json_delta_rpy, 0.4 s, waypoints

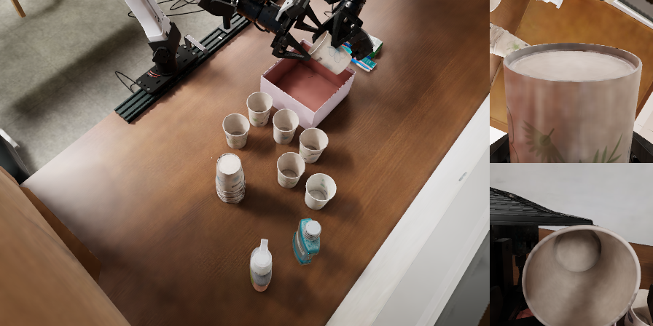R 371 -78 253, 93 23 -28, 25 -97 2, 92. L 404 -71 248, 23 -97 -2, 46 9 88, 67. Camera 665 -661 871, -30 35 -89, 76 65 0

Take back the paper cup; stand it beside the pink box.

{"right": {"position": {"x": 9.3, "y": -0.6, "z": 11.8}, "rotation": {"roll": 0.6, "pitch": -1.2, "yaw": -0.5}, "grip": 0.97}, "left": {"position": {"x": 0.4, "y": -0.2, "z": 1.2}, "rotation": {"roll": -0.1, "pitch": -0.2, "yaw": 0.0}, "grip": 0.64}}
